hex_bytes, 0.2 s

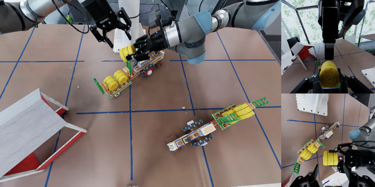R -62 349 391, 47 87 -16, 88 -47 4, 84. L -34 399 385, -88 47 -4, 3 15 99, 61. Camera 700, 4 90 42, 100 -5 0

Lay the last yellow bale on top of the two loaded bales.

8067FF91080D7EB7F63028008008008008008006B0
